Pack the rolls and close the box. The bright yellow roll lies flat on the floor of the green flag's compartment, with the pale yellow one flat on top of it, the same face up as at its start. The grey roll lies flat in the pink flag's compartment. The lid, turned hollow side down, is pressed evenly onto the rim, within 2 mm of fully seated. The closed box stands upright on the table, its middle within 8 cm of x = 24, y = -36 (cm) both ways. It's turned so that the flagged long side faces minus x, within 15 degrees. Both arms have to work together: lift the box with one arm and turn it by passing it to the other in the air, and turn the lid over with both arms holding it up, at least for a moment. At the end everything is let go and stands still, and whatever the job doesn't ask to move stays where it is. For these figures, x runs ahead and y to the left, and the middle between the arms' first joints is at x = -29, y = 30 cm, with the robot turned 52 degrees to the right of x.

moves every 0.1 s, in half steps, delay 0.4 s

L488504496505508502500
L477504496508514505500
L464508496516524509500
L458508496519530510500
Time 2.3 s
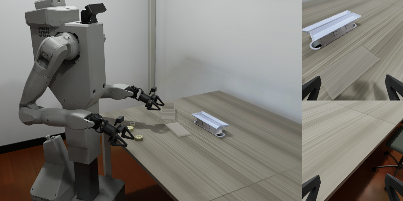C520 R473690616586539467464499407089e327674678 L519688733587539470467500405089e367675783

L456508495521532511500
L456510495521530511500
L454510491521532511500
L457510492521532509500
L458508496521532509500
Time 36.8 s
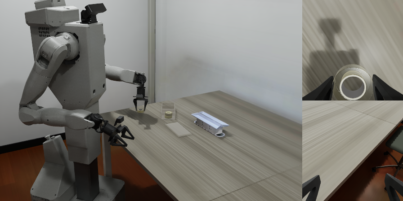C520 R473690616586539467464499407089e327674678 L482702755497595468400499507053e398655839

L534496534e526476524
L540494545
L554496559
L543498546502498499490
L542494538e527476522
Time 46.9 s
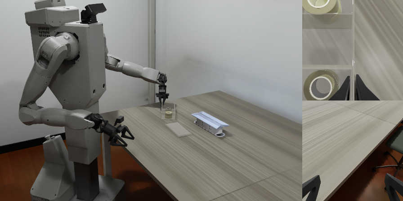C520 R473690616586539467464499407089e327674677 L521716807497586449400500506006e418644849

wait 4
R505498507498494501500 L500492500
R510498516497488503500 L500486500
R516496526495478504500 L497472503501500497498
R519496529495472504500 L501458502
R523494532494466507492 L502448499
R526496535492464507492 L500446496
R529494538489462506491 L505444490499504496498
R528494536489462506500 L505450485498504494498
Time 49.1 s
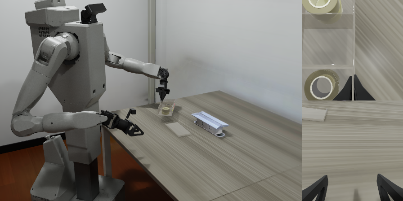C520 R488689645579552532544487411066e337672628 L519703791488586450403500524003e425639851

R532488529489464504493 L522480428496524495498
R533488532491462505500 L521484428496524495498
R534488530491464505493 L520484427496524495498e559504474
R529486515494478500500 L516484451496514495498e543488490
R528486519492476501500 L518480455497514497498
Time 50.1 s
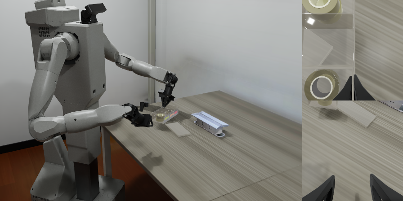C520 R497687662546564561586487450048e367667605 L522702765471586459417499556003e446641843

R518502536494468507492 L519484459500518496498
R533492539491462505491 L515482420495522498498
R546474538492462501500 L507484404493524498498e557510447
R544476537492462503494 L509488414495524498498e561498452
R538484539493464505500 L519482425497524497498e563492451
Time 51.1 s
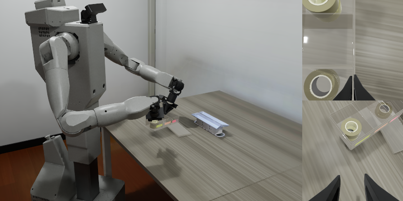C520 R507685679501574568600494504032e405660605 L522703738458586471440498580003e465645825

R515500524496484501500e552462496 L523476458497510497498
R514510516496488500500 L522474462497508497498
R508514523498490501500 L511484466497510499498e535476479
R503512525499492503500 L501494468498508501498e534470488
R496514523498494501500e521478494 L504488482
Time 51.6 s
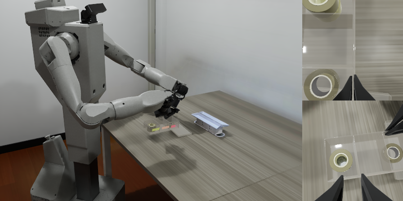C520 R512684690479576561594499533024e425653611 L524702721454586478455499590003e477645812

R497516514e515474482 L516480492
R503506503 L515484494
R509500495 L505492496498500501498e522468507
R501506504 L500494496e526462507
R498512507e505488492 L509486497
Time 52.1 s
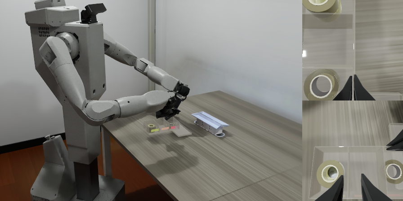C520 R511689696474577559592501539024e430650612 L525701716452586481460499592003e483641809

R498510507e508484488 L518478498
R498506501 L511484494
R508494493 L500492496e509486501
R508494493 L499496496e509486501
R505498496 L504490499
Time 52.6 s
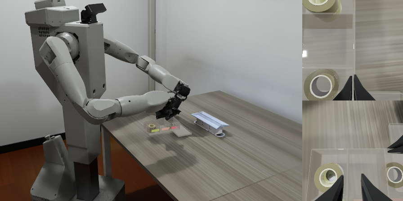C520 R510692697474577558592501539024e431647610 L526701715452586481460498592003e486636809

L508486497
L504492499
hold
L495502498
hold
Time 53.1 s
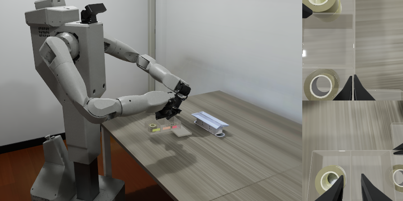C520 R511691696475577559592500538024e432646609 L526701715452586481460499592003e487635810

hold
hold
hold
hold
hold
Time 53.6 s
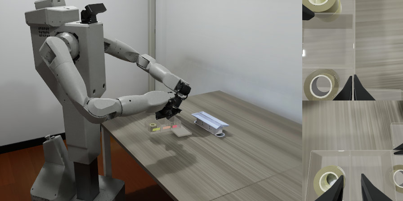C520 R512691696475577559592500538024e432646609 L525700715452586480460499592002e487635810

R492504512
R485510523503498501500
R483522523501498502493
R485528523501498502493
R485528518
R490516514e504496499
R493514509500500500496e505492496
R494512507498500501495
R499506509
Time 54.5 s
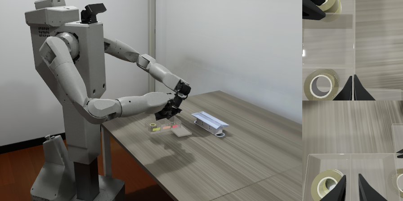C520 R510694699475577559592500538017e431647610 L525700715452586480460499592002e487635810

R495510510
R495514510
R494512507
R495508504500500500487
R495506504500500500487
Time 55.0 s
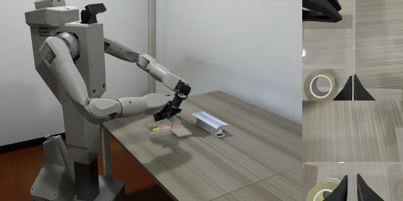C520 R509696702475576559592500539013e432647610 L525700715452586480460499592002e487635810

R497506503
R497504503
R497504503
R499504503
R498504501
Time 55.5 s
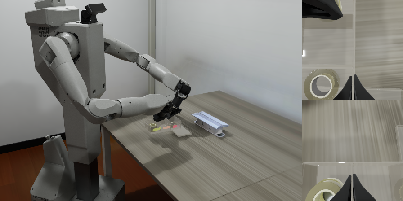C520 R509697702475577559592500538003e431648611 L526701715452586480460499592002e487634810

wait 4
R499502498 L502498499500502500520
R499502496 L503498501500502500520
R497498497 L519476512502502499516
R499492498 L533462526e521458511
R503488501 L543448531504496499500e523448517
R505484502 L558440536504490494500
R504484500 L548456533504490494500
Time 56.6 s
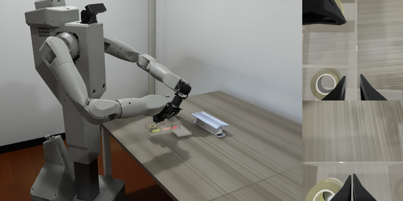C520 R508700702476578558592500538003e431648611 L526699714451585479461500592020e488633810

R516486492503506501498 L530494529508480497500
R530490483502512499498 L517524528508468499500e492480531
R543494473500520500498 L512540532509462501500e486484537
R548500469500524500498 L515532541511462500500
R555502463500530500498 L525520538509460497500
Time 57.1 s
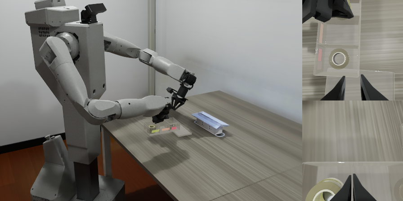C520 R507700702475577559593501538003e431649611 L536684718455586475454502589021e491625814

R562502460500534500498 L521524535508460497500
R563504458501536502498 L514528533508464499500
R561506458501538502498 L509534535509466501500
R542506470503526501498 L504530528507476502500
R541504472503524501498 L505528526506476500505
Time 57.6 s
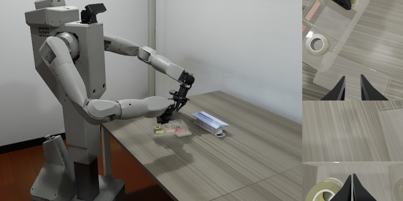C520 R520700695490577563599500516003e430648610 L540688722466587463426500568021e488622821

R552504468501530502498 L512526527508470499505
R547500472500526500498 L508522527506476500500
R547498478502526499498 L507526531506476500500
R558498479502532499498 L511530530506468500500
R546498485502524499498 L505526526506478500500
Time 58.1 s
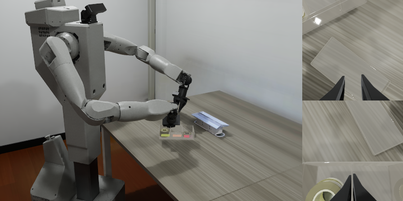C520 R533702684507577563599501488003e429649610 L543692725477588458411498546025e484622826

R542502482503524501498 L504528528509478501500
R551502471503530501498 L508528529508470499500
R545502477500524500498 L506524523506476500500
R544502475500524500498 L503528531507478502500
R553502470502530499498 L508528529506472500500
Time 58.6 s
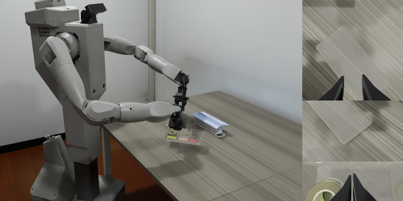C520 R545702678521577560594500466003e430650613 L546695729486589456403498526025e481622830

R546498479502526499498 L506526528506476500500e478516510
R543502478503526501498 L502530529507476502500e478518510
R552504474503530501498 L504534528507470502500
R546502481502524499498 L498534524507478502500
R544502482502524499498 L497532527507478502505
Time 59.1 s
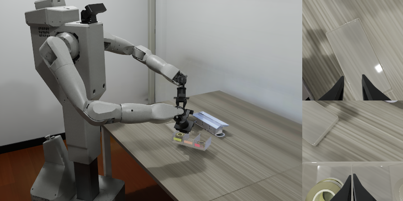C520 R558703669536578551582499443003e432652617 L550696732498589455400499502025e477624832

R554502474502530499498 L508528529506468500505
R541500483502522499498 L507522525506478500500
R533500490503518501498 L499550515507480502500
R539500485502520499498 L505568507507474502500
R534498488499516498498 L498558501505482502500
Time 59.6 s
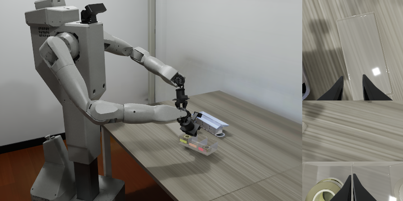C520 R567705662546578542568500426003e435652623 L552700735508590457402500481027e474627834

R521508499502508499498 L490554489504498505500
R517512500502506499498 L498548488
R519514499502506499498 L510542492
R515510499 L507534491e512504485
R513506501 L503522497e511494494
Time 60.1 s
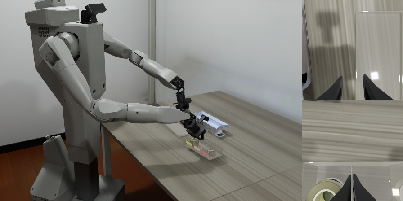C520 R575707657552578534554500416003e439652629 L555707736516591462407500463029e472632832

R511502502500502496498 L501510504
R508504504 L507502508
R504508505 L503506508
R501512504 L499510509
R500514506 L499512509
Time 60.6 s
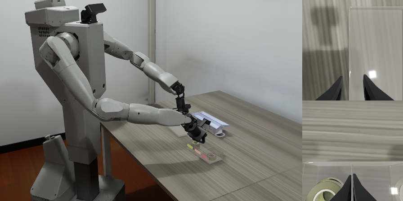C520 R577712656553578532551501414003e441652632 L554714733514592462407499464029e474634828

R498516505 L500510506
R497512503 L500506504e506488504
R498510501 Le506488504
R496510501
R496510501 L510492503
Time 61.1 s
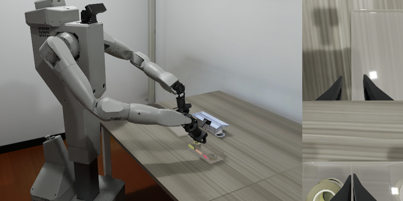C520 R579712656555577532551500414003e441652634 L555713733515591462407500463029e474634828

R496510500
R496510500 L496506501
R496508501 L496504500
R496508500
R496508500
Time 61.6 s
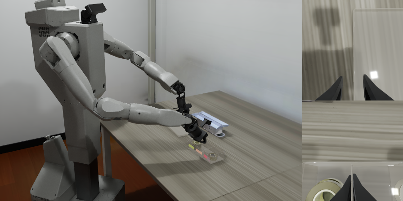C520 R579712656555577532551500414003e442652634 L556714733515592463407500464029e475633829

R496508501
R496508501
R497506497 L504514494498498501500
R497506497 L508524488
R496506495 L508528486
R496506495 L501524478
R497506497 L499520481
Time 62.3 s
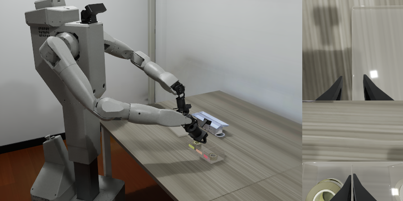C520 R579712656555577533551500414003e442652634 L556715734515592463407500463029e475633828

R497506499 L501518487
R497506497 L502512493
R497506497 L501510491500500500496e510496492
R497504497 L502512489e510496492
R497506497 L504510488
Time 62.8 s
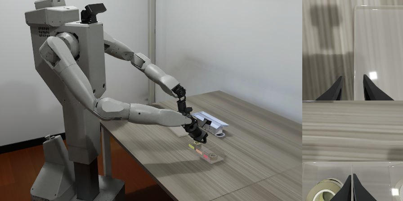C520 R579712656556576533551500414003e442652634 L557720732515592463407499462029e476635825

R497504497 L508502488
R497504499499500503514 L503502490499500498475
R497504499501500502511 L500500494499500498475
R497504499500500500508 L499500496498502501489
R503494501 L500500496
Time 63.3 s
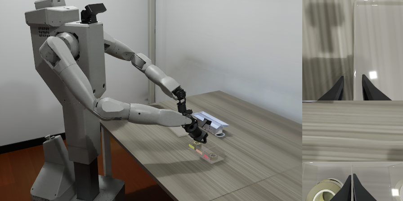C520 R579712656556576533551500414003e442652634 L557723731514592463407499462025e477636824

R503492503 L500500496
R503494503
R503494501
R502496499
hold
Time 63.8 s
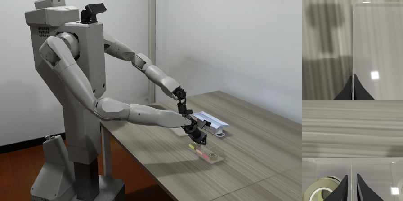C520 R578714656555577532551500414012e442652634 L557723730514592462407499462002e477636823

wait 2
R491488493 L499474503
R482478485 L500448506
R478472480 L501426497495500498499
R475476473 L513416495489498493498
R469468475 L509430479479498489498
R465458479 L500448464470498488499
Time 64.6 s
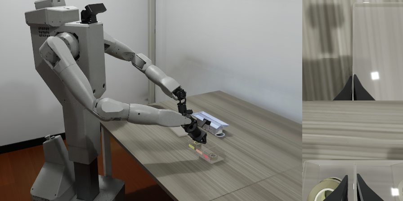C520 R577711657555576533552500414012e440653632 L556721729513591462407499464002e477635824

R449448483506502493500 L492460456465500487499
R434444484510504488500 L485468459466500489499
R424462496515508482505 L489464459466500489499
R421482510518508479505 L497456458466500489499
R444500516512504487500 L500474477480500492498
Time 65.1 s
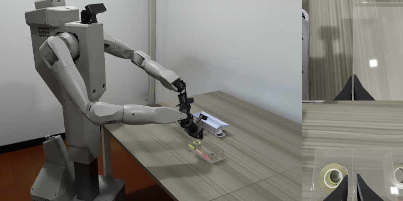C520 R571702653556576533551500414012e432656625 L561703722523581446407501462002e475632828

R441494524516504486500 L499474468478500491499
R441474524518506479500 L493470452471500490499
R456472514515506482500 L491478459476500494499
R444492516513506484507 L491484463479500495499
R440486516516508481507e414530510 L501472461471500490499
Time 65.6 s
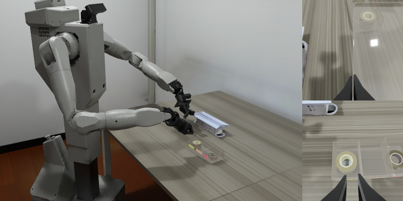C520 R557694651568564537546503411016e412666620 L559695712529562427407501463002e471635830

R452486514513504484500e434522507 L503476473478500493498
R447492513512504487500 L500482470478500493498
R444478510516508479500 L501474461471498490499
R455476512513506483500 L502478470476498494499
R447496524514504486507 L493488464479500495499
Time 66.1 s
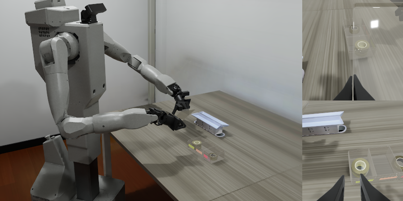C520 R546685656580545541542507410021e396673624 L559687702533541415407501464002e469640827

R443486519517506483507 L497478458471502490499
R455478510513506484500 L502484470478500491499e488536468
R451490518514506486500 L498486465478500493498e485540461
R449478517516506481500 L494482462473500491498
R457478516515504484500 L497488469478500493499
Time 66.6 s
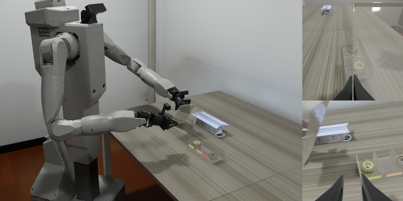C520 R534679658588525540538511408027e379678628 L560680693537516408407501463002e467647821

R480494527511504490506 L494488466479500495499
R504488528510506488506 L496480467476502492499
R511478530512506485500 L502480471478500491498
R506490521508502493500 L501490478486500497499
R511504513 L501490485491500499499
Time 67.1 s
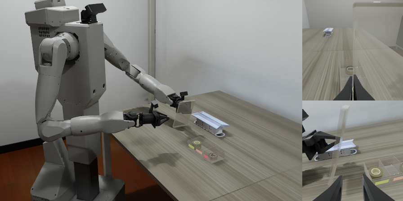C520 R524675662592510538536516408028e367680634 L560677685537498407407501463002e465655813

R516506509 L503488490493500498499
R517504506 L506488493492498496499
R519498506 L504490494493498498499
R518498508 L501490491493500498498
R518500508 L501490491493500498499
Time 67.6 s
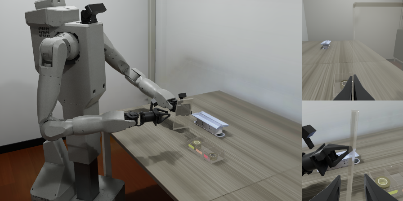C520 R527671666593501536535519408032e367682640 L559674680535484408407500464002e464659806

R517500506 L504490492493500498498
R512500504 L505492496
R505500502 L504494499
L505494502
L503494503
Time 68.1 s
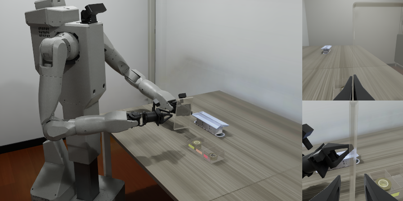C520 R530672667593501536535519408032e371682641 L559673678535478409407500464002e464661803

L503496501
hold
hold
hold
hold
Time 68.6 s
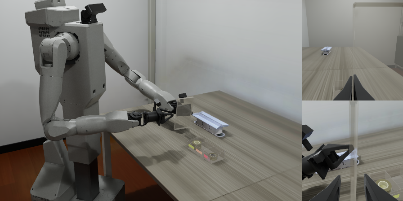C520 R531671667593501536535519408032e372682641 L559673678535477409407500464002e464661802

hold
R515496505499500498500
R527494509497498499500
R524492506
R522488502
R520496503
R521500505
R513496506
R510496505499498498493
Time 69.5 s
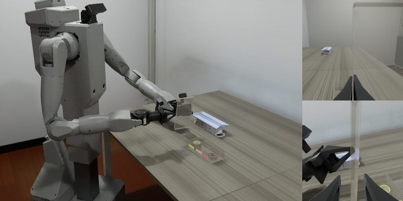C520 R535671669593501536536517408032e376682641 L560672678536477409407500464002e464661802

R512500504500500500493
R515502505500500500495
R514496510
R512496508
R505498502500500500474
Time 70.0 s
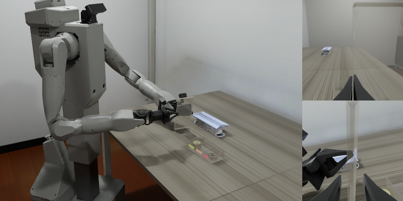C520 R539671669593501536536517408026e380682642 L560672678536477409407500464002e464661802

R503498501500500500474
R500500500500500500488
R500500500500500500489
R500500500500500500489
R500500500500500500489
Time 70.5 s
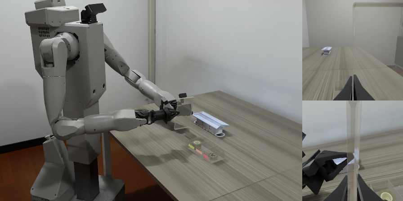C520 R541670671593501536536517408012e382682643 L560672678536477409407500463002e464661802

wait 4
R498502501 L501500502500500500515
L501500502500500500515
L491506527500500500512
L481514552
L475528571510498503500
L473550576520498508500
L481538554515498507500
R506502493490498497490 L491518522510500505500
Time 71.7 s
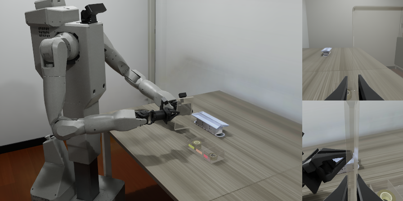C520 R541670671593501536536517408012e382682643 L558670680535474410407500464015e463660805

R513504489480496492490 L498508501508500505500
R519506482470494488490 L499502492510500505500
R525506469464494483490 L500508494515500505500
R527506464461494482490 L501512497519500506500
R527508469462494484490 L504510499520498508500e502492510
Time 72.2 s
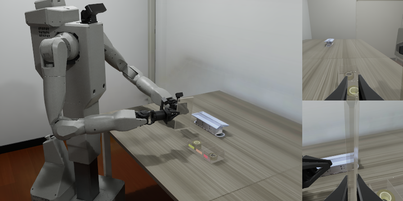C520 R541671671593502537537514408012e383682642 L555678692537485408407499462015e460657816

R525508476462494484490 L505506496520498508500e503492508
R526506473462494484490 L502508495519498506500
R526508471462494484490 L498512494520500508500
R527506469462492484490 L499514496520500508500
R527506469462492484490 L503510497519498506500
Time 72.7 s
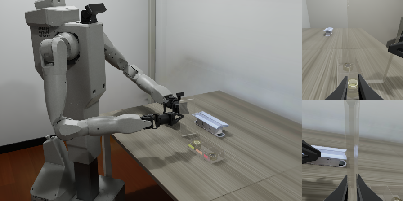C520 R547675666591502541541480411012e389678631 L556679690539499408408499461015e461655817

R527506469461494482490 L503510497519498506500
R528504471463494482490 L500512496520498508500
R528506471464494483490 L500512496520498508500
R528506471462494484490 L503510497520500508500
R529502468462494484490 L503508497520500508500
